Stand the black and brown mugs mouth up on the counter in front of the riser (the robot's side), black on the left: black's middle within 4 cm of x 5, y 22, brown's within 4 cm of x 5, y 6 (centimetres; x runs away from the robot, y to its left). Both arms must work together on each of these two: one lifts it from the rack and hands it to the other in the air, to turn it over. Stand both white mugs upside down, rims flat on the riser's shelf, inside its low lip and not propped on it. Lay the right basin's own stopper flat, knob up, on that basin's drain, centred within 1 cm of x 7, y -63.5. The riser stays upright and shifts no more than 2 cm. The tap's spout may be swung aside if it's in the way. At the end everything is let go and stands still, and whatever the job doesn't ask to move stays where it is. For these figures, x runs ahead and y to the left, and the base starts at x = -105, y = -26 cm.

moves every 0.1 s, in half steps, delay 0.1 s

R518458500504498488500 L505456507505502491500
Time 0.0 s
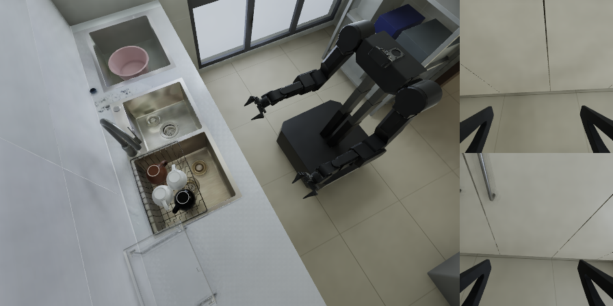C568 R527804440418549471458482589099e630785498 L594812319431556455455515588099e701785366

R535416502508494480500 L508408515511506483500
R534364495504490488500 L499354511507508490500
R528358503506492488500 L498340499504506493500
R525358499505492487500 L496342503505508494500
R526358498504492488500 L501350507506508492500
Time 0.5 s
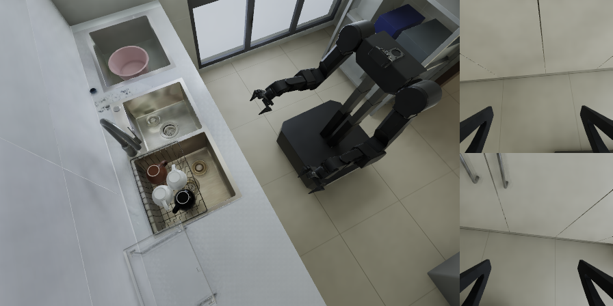C568 R539785440436572473449486585099e622780502 L599791324443576467462512592099e697780355

R530364502505492489500 L503354504505506491500
R532368503506492488500 L502354505505508489500
R530368502506494488500 L503358508507508490500e511244195
R539382534532488482500e242120691 L531368489491512470500e505176210
R558384536530490473500e307122608 L532368503499510470500e476182306
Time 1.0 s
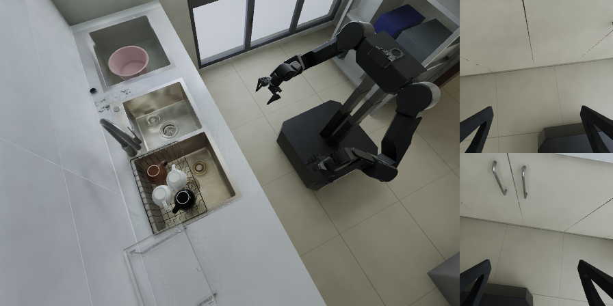C568 R544756437447579468442494581099e593752515 L599761326450584479467505594099e691752324

R568384539528492467500e377156556 L528364516503512472500e468218387
R562376550530496468500e433194533 L527362509501510476500e479258440
R548366547525498477500e478244520 L521366502501506480500
R542374524516494481500e504304506 L514382507504506484500
R536392509512492486500 L514396507506506483500
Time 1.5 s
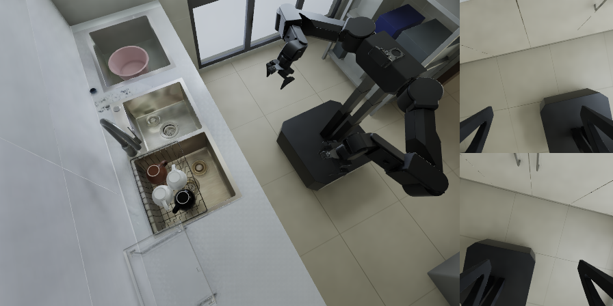C568 R558727441473594479435498576099e572694525 L604730333468594492478500598099e686697302

R525436508508496488500 L511420492502500488500e510386512
R510456503505498494500 L502438483501496494500e509418514
R505482503503500495500 L503478490503498495500
R497492501 L500494491
L500498496
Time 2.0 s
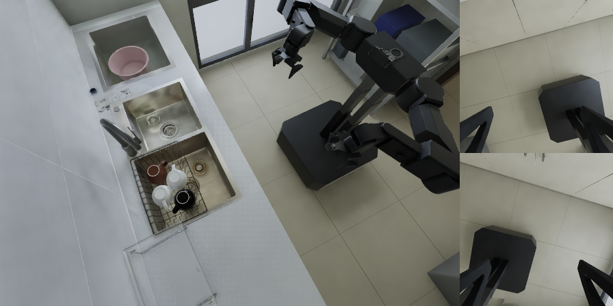C568 R562717442480596482433500575099e575676525 L605718333474596495479500598099e687678304

L500500496
L500500496
L500500496
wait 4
B505500499
B510500499
B515500499
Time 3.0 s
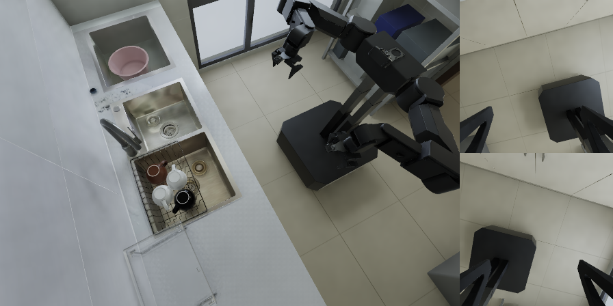C568 R562717442480596483433500575099e574676524 L605718332475597495479500598099e686678303

B518500499
B520501500
B520501500
B520501500
B520501499
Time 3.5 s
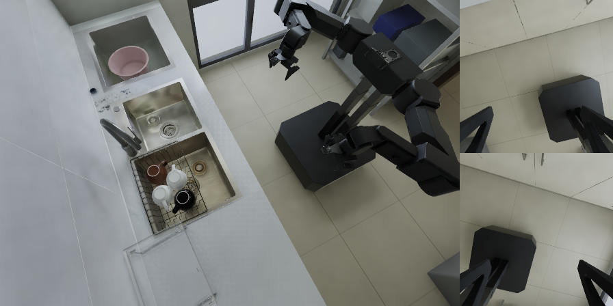C568 R557717440480596483433500575099e569676522 L600718329475597495479500598099e681678301

B520501499
B520501500
B520501500
B520502500
B520502499
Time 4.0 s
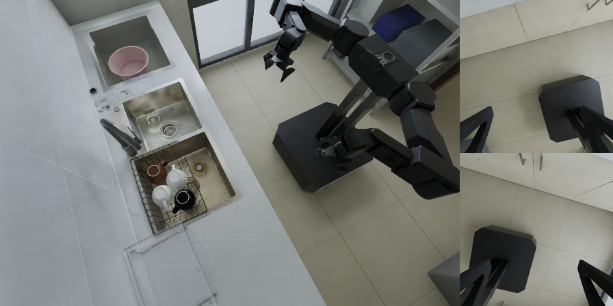C568 R551717437480596483434500575099e564676519 L594718327475597495479500598099e676678298

B520502499
B520502500
B520502500
B520502500
B520502499
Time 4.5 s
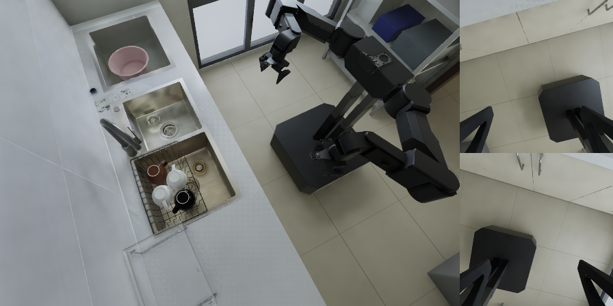C568 R546717434480596483434500575099e559676517 L589718324475597495479500598099e670678295

B520502499
B520502500
B520502500
B520502500
B520502499
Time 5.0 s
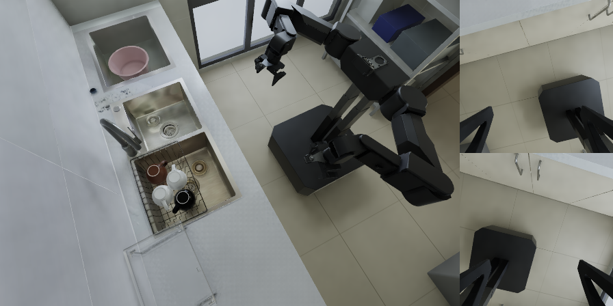C568 R541717431480596483434500575099e553676514 L583718321475597495479500598099e665678292

B520502499
B520502500
B520502500
B520502500
B520502499
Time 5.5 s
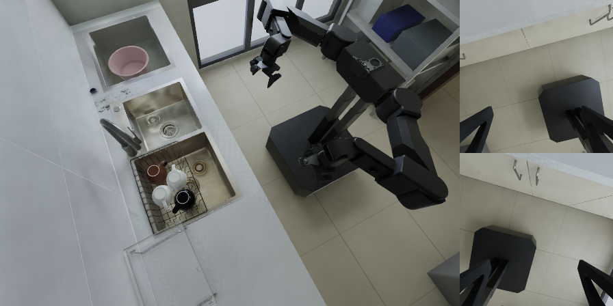C568 R535717428480596483434500575099e548676511 L578718318475597495479500598099e659678289

B520502499
B520502500
B520502500
B520502499
B520502500
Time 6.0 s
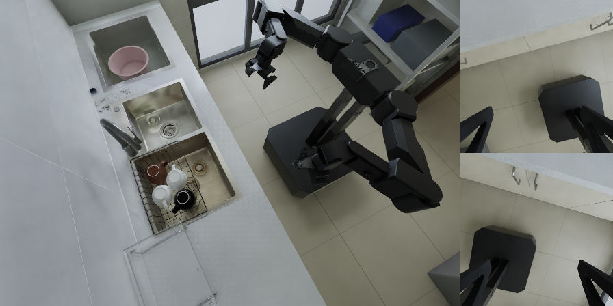C568 R530717426480596483434500575099e543676508 L572718315475597495479500598099e654678287

B520502500
B520502500
B520502499
B520502499
B520502499
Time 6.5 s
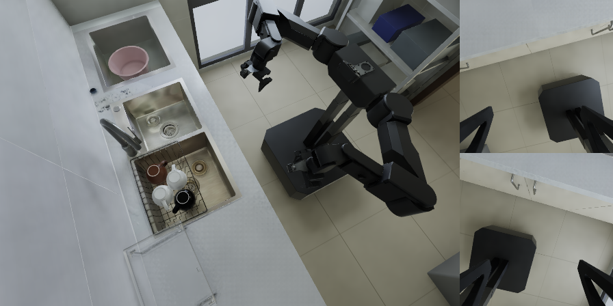C568 R525717423480596483434500575099e538676505 L567718313475597495479500598099e648678284

B520502500
B520502500
B520502500
B520502500
B520502499
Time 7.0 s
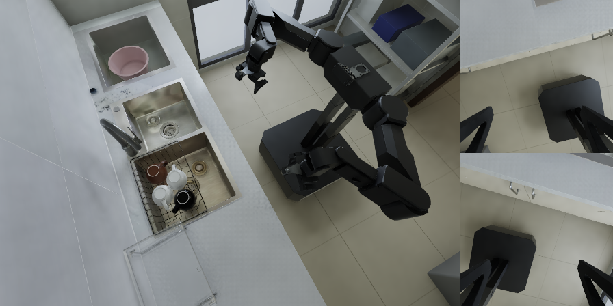C568 R519717420480596483434500575099e532676503 L561718310475597495479500598099e643678281

B520502499
B520502499
B520502500
B520502500
B520502500
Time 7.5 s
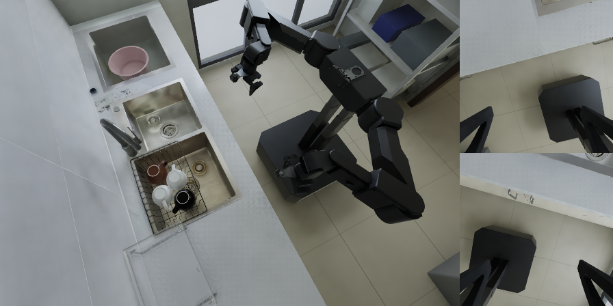C568 R514717417480596483434500575099e527676500 L556718307475597495479500598099e637678278

B520502500
B520502500
B520502499
B520502499
B520502499
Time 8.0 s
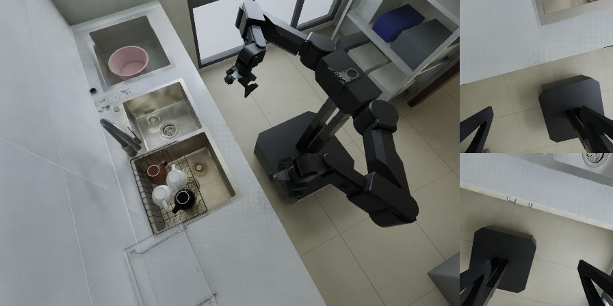C568 R508717414480596483434500575099e522676497 L550718304475597495479500598099e632678275

B520502500
B520502500
B520502500
B520502500
B520502500
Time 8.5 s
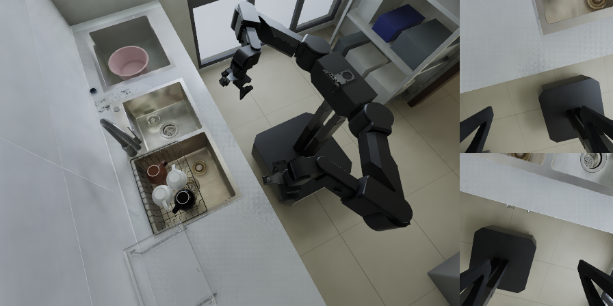C568 R503717412480596483434500575099e516676494 L545718301474597495479500598099e626678272

B520502499
B520502499
B520502500
B520502500
B520502500
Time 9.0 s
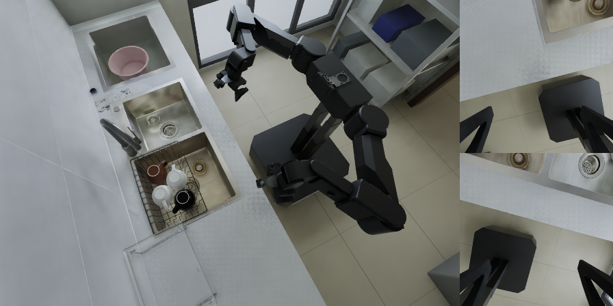C568 R498717409480596483434500575099e511676491 L540718298474597495480500598099e621678269

B520502499
B520502499
B520502500
B520502500
B520502500
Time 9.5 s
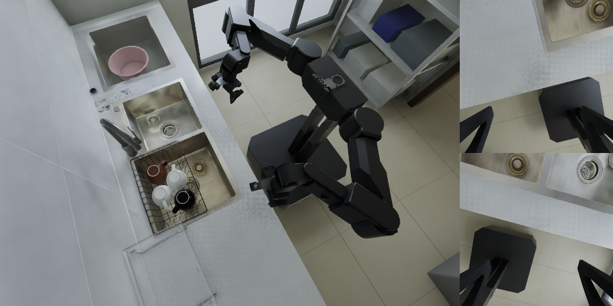C568 R492717406480596483434500575099e506676489 L534718296474597495480500598099e615678266

B520502500
B520502499
B520502499
B520502499
B520502500
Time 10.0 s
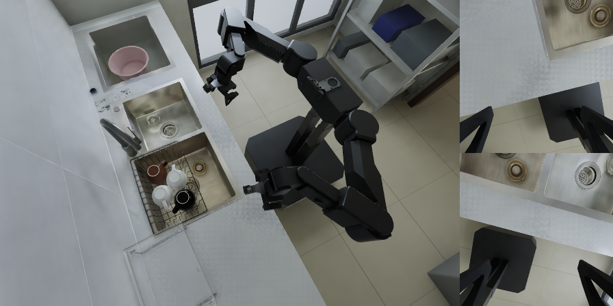C568 R487717403480596483434500575099e500676486 L529718293474597495480500598099e610678263

B520503500
B520503500
B520502500
B520502500
B520502499
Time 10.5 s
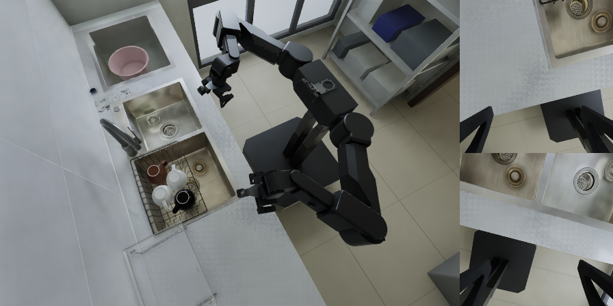C568 R482717400480596483434500575099e495676483 L523718290474597495480500598099e605678260

B520502499
B520502499
B520502500
B520502500
B520502500
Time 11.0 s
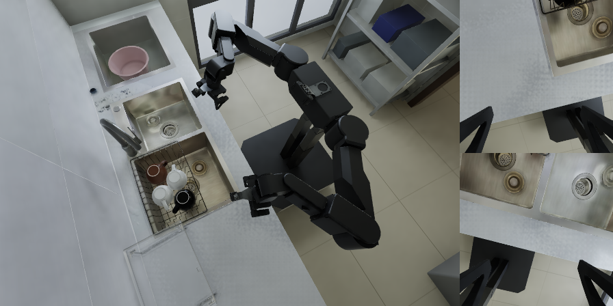C568 R476717398480596483434500576099e490676480 L518718287474597495480500598099e599678258

B520502500
B520502500
B520502499
B520502499
B520502499
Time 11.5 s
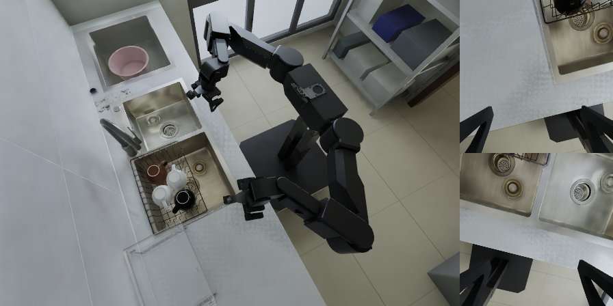C568 R471717395480596483434500576099e485676477 L512718284474597495480500598099e594678255

B520502500
B520502500
B520502499
B520502500
B520502500
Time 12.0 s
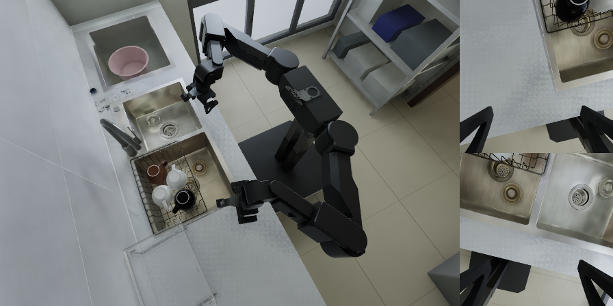C568 R465717392480596483435500576099e479676475 L507718282474597495480500598099e588678252

B520502499
B520502499
B520502500
B520502500
B520502500
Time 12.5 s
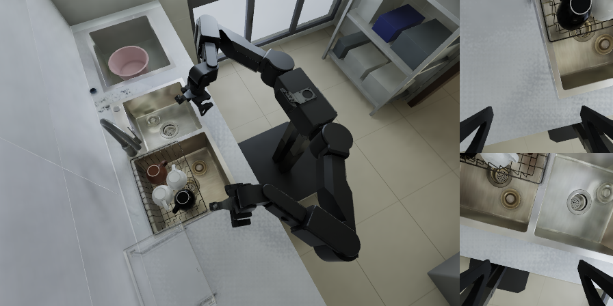C568 R460717390480596483435500576099e474676472 L501718279474597495480500598099e582678249

B520502499
B520502499
B520502500
B520502500
B520502500
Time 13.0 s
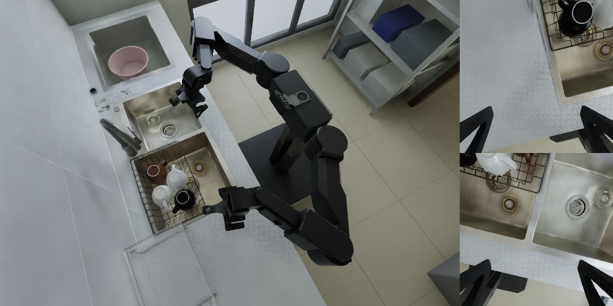C568 R455717387480596483435500576099e469676469 L496718276474597495480500598099e577678246

B520502500
B520502499
B515502499
B510502500
B505502500
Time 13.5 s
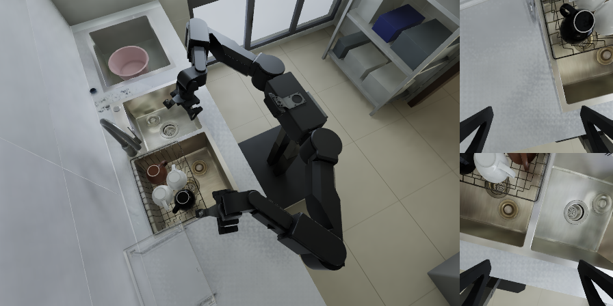C568 R450717384480596483435500576099e464676467 L491718273474597495480500598099e572678244

hold
hold
hold
R484526505503492499500 L488506510500494500500
R468550511507484499500 L476514522501490498500
R456574521512488495500 L467520535499492497500
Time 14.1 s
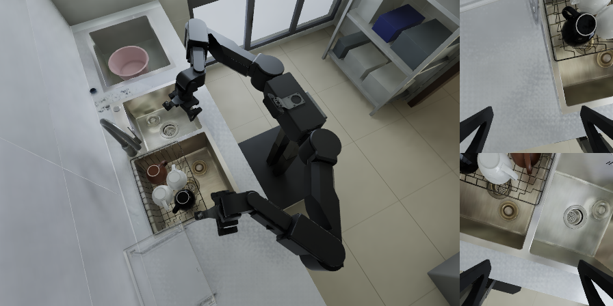C568 R448720383480596483428498569099e464676467 L490718273475597495475498597099e570677244

R467556522507496495500e506498510 L471516532e454470517
R469550518506494496500e508488506 L473518527499498497500e460466518
R461546521509486500500 L476512522498490495500
R449560522509488500500 L462514532499492497500
R465552521508498497500 L474516530
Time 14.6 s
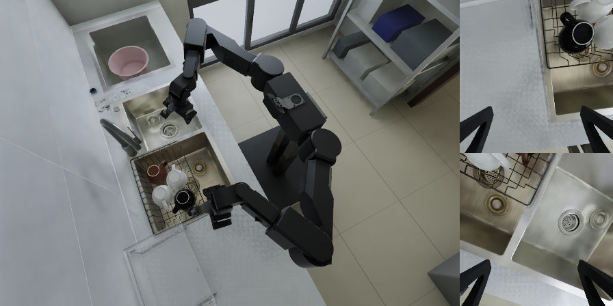C568 R439733386482597486419494558099e464678468 L483721280476597493468499595099e560672248

R470554521509496495500e496498494 L476520526502496496500e462478519
R463558517507486499500e495496491 L473524527502490496500e455476524
R452564525512488499500 L465514530495492497500
R465542516507494499500 L472506526
R468550515508494497500 L474512525501496498500
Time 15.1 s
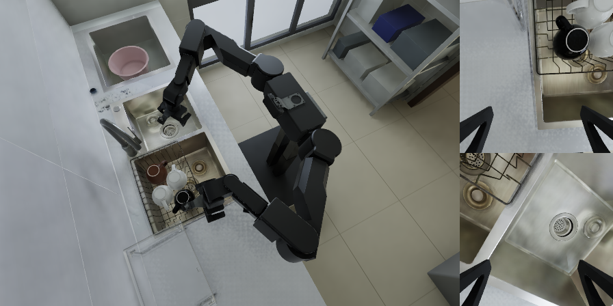C568 R431744390485598491414491551099e463679466 L477725285479597492462499593099e549669252

R466562515508486497500 L472520526502490496500e455496523
R456576516511486496500 L465526539502492496500e443498530
R471554515510492498500 L475516528
R470552512509492500500 L479516525502494496500
R463558511509484500500 L473524527504490495500
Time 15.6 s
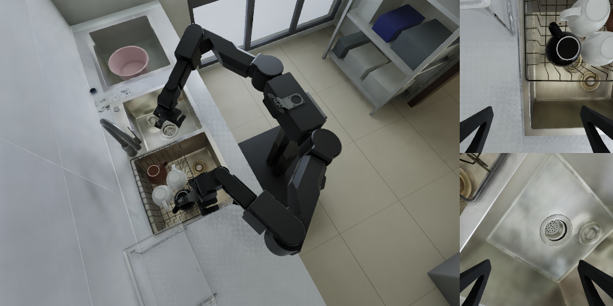C568 R423755392485599494408489538099e460683463 L472727289480598491454499589099e540669257

R458578517513486497500 L465530541504492495500
R472556517508494497500 L476520535
R471552515508492497500 L479518530502494496500
R464558514509484500500 L474518530502490496500
R458576517513484497500 L465526543504492497500
